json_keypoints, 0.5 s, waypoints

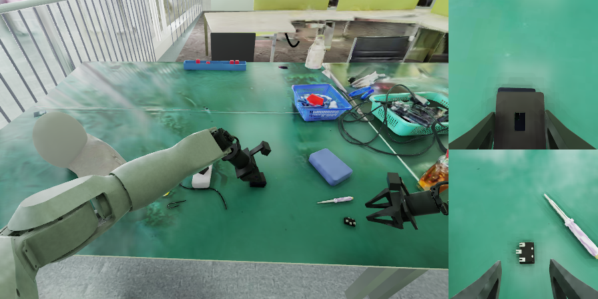R 529 -365 77, 26 70 -67, 92 -39 -5, 44. L 704 -59 46, 6 -63 -78, -100 -10 0, 45. Base. Camera 155 61 624, 77 0 -64, -1 -100 0
{"right": {"points": [497.8, -448.1, 157.6, 499.3, -351.9, 79.0, 558.4, -377.3, 75.5]}, "left": {"points": [697.0, 16.0, 138.8, 672.0, -62.6, 45.8, 736.7, -56.3, 45.8]}, "base": [0.0, 0.0, 0.000]}

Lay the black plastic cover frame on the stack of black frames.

{"right": {"points": [498.4, -448.5, 157.1, 499.0, -352.0, 78.6, 558.9, -377.1, 75.2]}, "left": {"points": [700.7, 20.4, 129.9, 698.6, -56.6, 37.3, 718.5, -54.3, 37.1]}, "base": [-0.4, -0.4, -0.001]}
